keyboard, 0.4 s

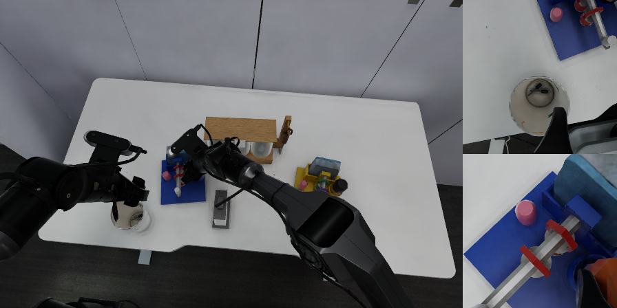R -104 739 317, -40 86 32, 65 2 76, 35. L -217 568 192, 9 95 30, 96 0 -27, 56. Camera 858, 0 91 42, 100 0 0

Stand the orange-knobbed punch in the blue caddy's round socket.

R> f4 s1 x35
